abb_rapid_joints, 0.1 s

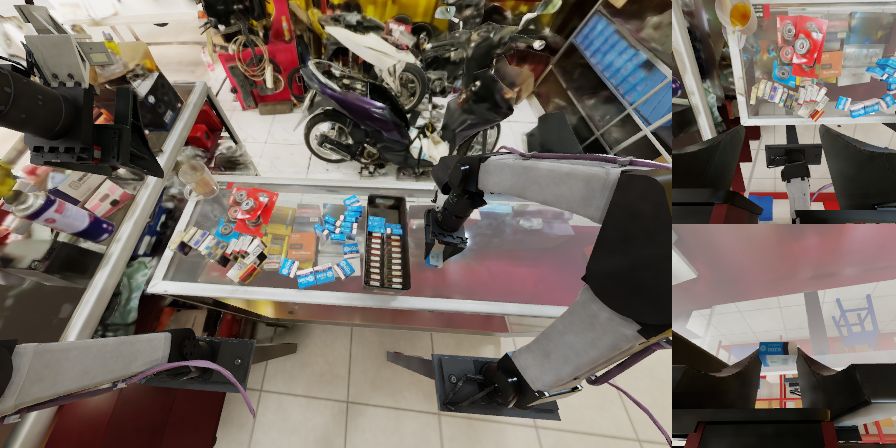R joints 13 113 73 -60 -3 22, 265 -226 12, -18 2 -98, -17 -99 1, 39. L joints 11 85 109 -87 6 10, 274 353 300, 47 -2 -88, -1 -100 1, 87. Camera 53 5 550, 47 5 -88, 6 -100 -2
T_ROB_R: MoveAbsJ [12.6,113.0,73.4,-60.1,-3.4,22.4], vmax, fine, tool0;
T_ROB_R: g_MoveTo 38.8;
T_ROB_L: MoveAbsJ [11.0,85.1,109.4,-86.9,6.0,10.2], vmax, fine, tool0;
T_ROB_L: g_MoveTo 87.0;

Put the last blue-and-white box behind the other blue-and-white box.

T_ROB_R: MoveAbsJ [14.6,101.9,71.9,-60.3,0.1,23.8], vmax, fine, tool0;
T_ROB_R: g_MoveTo 24.7;
